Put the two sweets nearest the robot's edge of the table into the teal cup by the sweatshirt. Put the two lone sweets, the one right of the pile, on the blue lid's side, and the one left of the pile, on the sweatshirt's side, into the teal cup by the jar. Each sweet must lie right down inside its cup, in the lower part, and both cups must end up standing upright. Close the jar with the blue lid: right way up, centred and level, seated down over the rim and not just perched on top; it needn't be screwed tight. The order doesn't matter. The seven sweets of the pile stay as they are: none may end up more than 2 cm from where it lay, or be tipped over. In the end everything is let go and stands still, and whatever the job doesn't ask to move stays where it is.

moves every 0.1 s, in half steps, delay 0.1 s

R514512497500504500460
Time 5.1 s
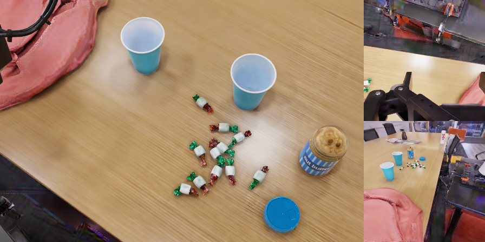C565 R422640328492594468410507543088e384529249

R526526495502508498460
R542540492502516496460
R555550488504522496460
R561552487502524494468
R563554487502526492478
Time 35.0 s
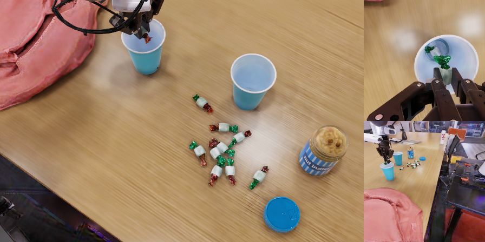C565 R476700392498600503572499569018e418567311

R502532508494504498490
R502528506494504496490
R502524506496504496490
R502522506496504496490
R502518506498504496490
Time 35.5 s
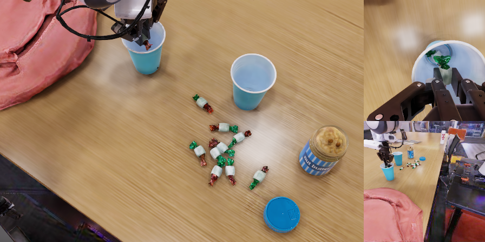C565 R476706392498600501572501570018e419572314

R504516504
R504516504
R502516504
R502518504
R502518504
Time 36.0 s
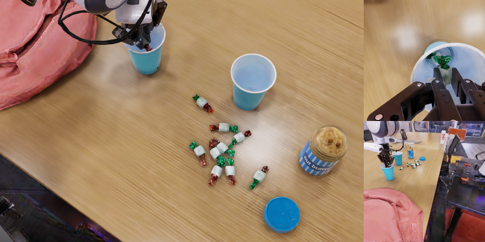C565 R476709392499600501572500570018e419574315

R502512504
R502506504
R502500506
R502498506
R502498504
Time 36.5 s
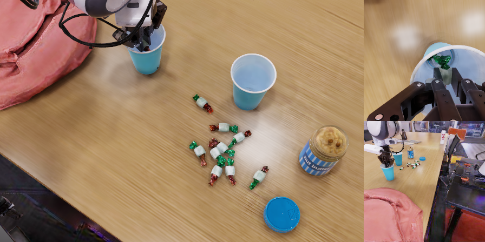C565 R476711393499600501572500569018e419575316

hold
hold
hold
hold
hold
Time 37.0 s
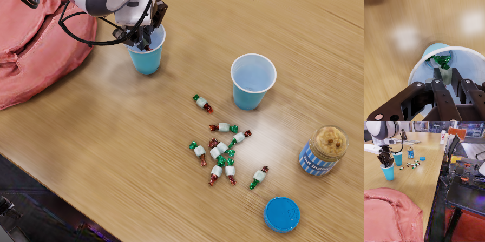C565 R476711393499600501573500568018e419575316

hold
hold
hold
R500500498498500500516
R498500498498500500516
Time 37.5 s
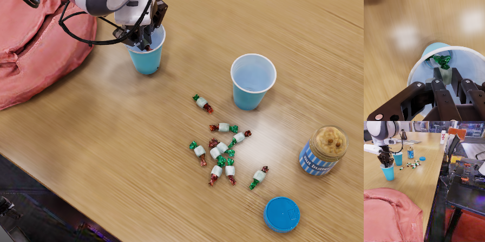C565 R476711393500600501573500568018e419576316

R498500498498500500516
R498500498498500502508
R498480498
R498462498
R504432492
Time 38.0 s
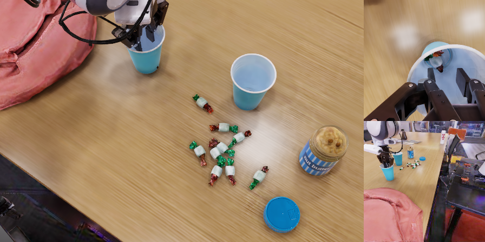C565 R477710394500600501573499568034e419575315

R509406482
R526404463
R538412446
R549442430498498502500
R552468418
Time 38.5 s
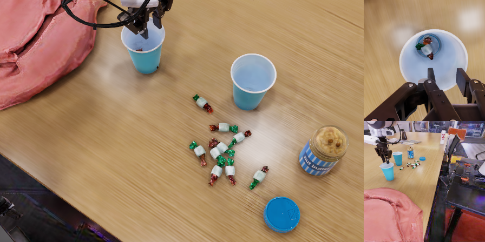C565 R483697392501600501574498567034e420570312

R552492414498494504500
R552504416498492504500
R552510420498492504500
R553516426500492502500
R553524432502494502500
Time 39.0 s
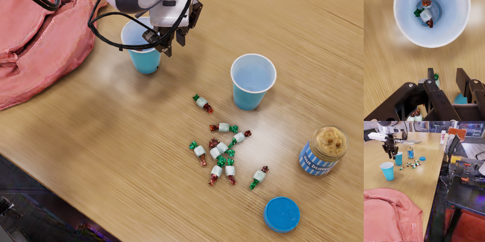C565 R496699379500600499574501568034e426569309

R555534436502494502500
R548544446504494500500
R544550456504494500500
R533550469504494500500
R525548479506494502500
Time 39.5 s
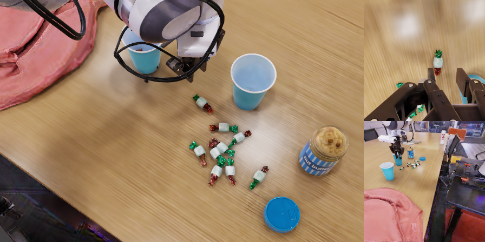C565 R506706368501600497573502569034e431572307

R516534493506494502500
R512530501506494502500
R510526504508496502500
R508526506508496502500
R508520506508496502500
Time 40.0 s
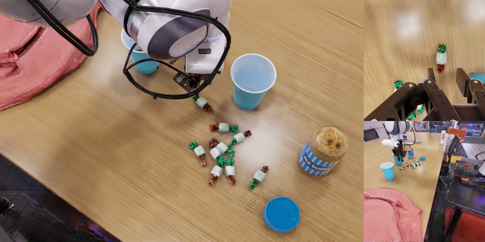C565 R508712365500600497572502569034e434576307

R508520506506496502500
R506518506506496500500
R504520506506496500500
R504522506506496500500
R504518506506496502500
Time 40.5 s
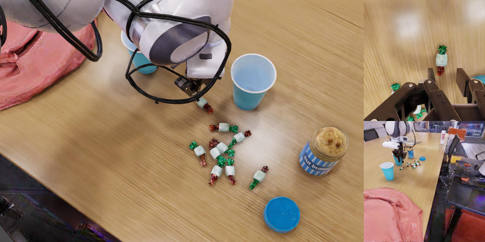C565 R508715365500600497572502570034e435578308

R504512506506496502500
R504506506508496502500
R504502506508498502500
R504502506508498502500
R504502506506498502500
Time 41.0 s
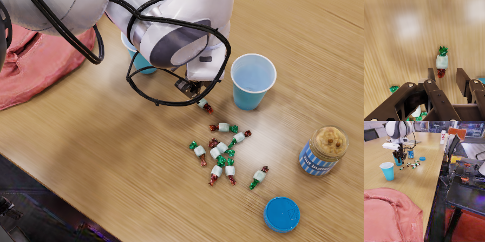C565 R508717365500600497572502570034e435579308

R502502506506496500500
R502502504506496500500
R502502504506496502500
R502502504506496502500
R502502504506496502500
R502502504506498502500
R502502504506498502500
R502502504506498502500
R502502504506498502500
R502502504506498502500
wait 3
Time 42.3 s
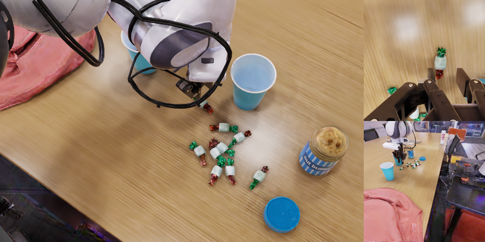C565 R509717366499600500571501570034e436579308

hold
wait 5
R500512498
R502526498
R502540496
R504546498
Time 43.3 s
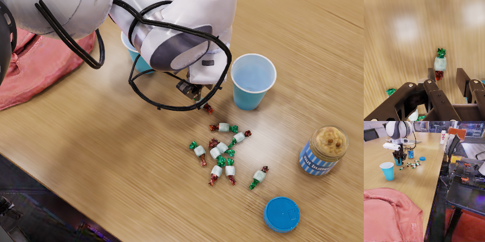C565 R509719366499600500571501571034e436581308

R504536500
R504532502
R504526504
R504518504
R504518504
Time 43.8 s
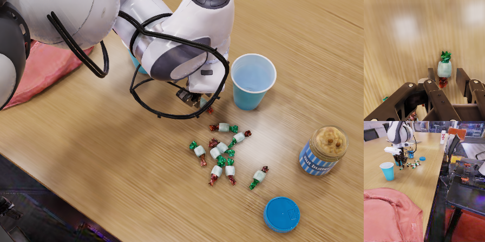C565 R508726365499600500571501571034e438585309

R504518504
R504520504
R504516502
R504518502
R502518502
